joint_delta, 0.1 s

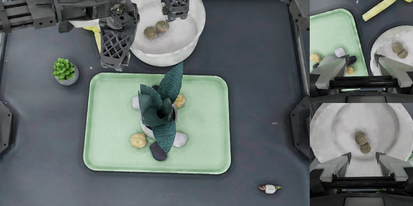R joints -39 33 -24 5 76 132, 301 -39 109, -3 11 -99, -98 -19 1, 54. L joints 24 16 -2 2 76 -144, 169 64 134, 0 0 -100, 97 -23 -1, 54. Camera -152 1 791, 28 -1 -96, -1 -100 1

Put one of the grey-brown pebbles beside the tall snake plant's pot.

R499511476500508497501 L508492501504505482501
